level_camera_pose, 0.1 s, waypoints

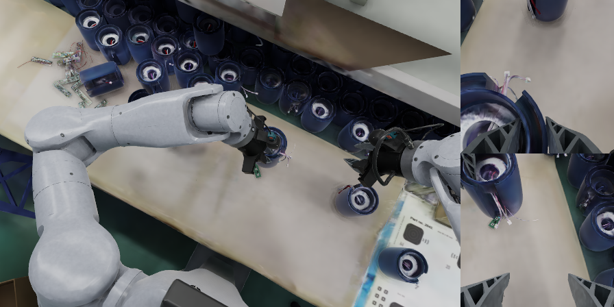R 276 704 181, -37 87 33, 66 0 75, 40. L 96 804 196, 50 85 -14, -23 -2 -97, 17. Camera 1008, 0 97 25, 100 0 0
R569676295463587533566500575040 L524701299550585486477498403017

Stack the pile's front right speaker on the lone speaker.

R562674299460587530560500580039 L544693289548587486472500404000
